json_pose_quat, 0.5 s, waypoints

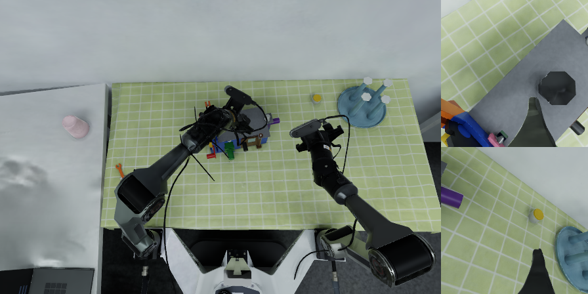R 350 -263 176, 82 -15 -55, 21 -81 55, 44. L 377 -13 184, 41 -28 -87, -56 -83 0, 47. Camera -4 -1 999, 33 5 -94, 0 -100 -6
{"right": {"position": [0.350, -0.263, 0.176], "rotation": [0.208, 0.848, 0.232, 0.429], "gripper": 0.044}, "left": {"position": [0.377, -0.013, 0.184], "rotation": [0.077, 0.924, -0.281, 0.246], "gripper": 0.047}}

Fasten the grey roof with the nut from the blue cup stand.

{"right": {"position": [0.432, -0.241, 0.181], "rotation": [0.086, 0.847, 0.253, 0.459], "gripper": 0.050}}
